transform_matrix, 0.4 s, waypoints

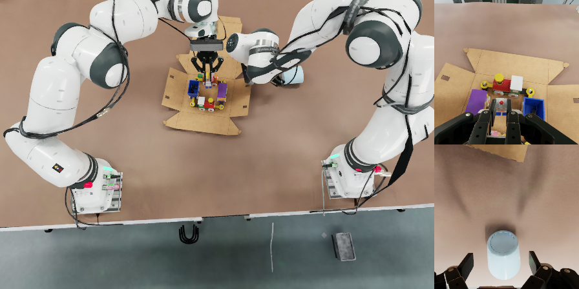R 403 -292 66, 7 -66 -75, 99 11 -1, 84. L 366 34 129, -62 4 -78, 5 100 1, 19. Camera -255 16 1139, 31 0 -95, -6 -100 -1
right matrix: -0.083 0.994 0.066 0.403 0.743 0.106 -0.661 -0.292 -0.664 -0.006 -0.748 0.066; gripper: 0.084
left matrix: -0.782 0.054 -0.622 0.366 0.038 0.999 0.039 0.034 0.623 0.007 -0.782 0.129; gripper: 0.019

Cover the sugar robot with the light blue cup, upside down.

right matrix: -0.078 0.995 0.066 0.406 0.741 0.102 -0.664 -0.320 -0.667 -0.003 -0.745 0.033; gripper: 0.085
left matrix: -0.780 0.053 -0.624 0.366 0.038 0.999 0.038 0.035 0.625 0.006 -0.780 0.088; gripper: 0.018
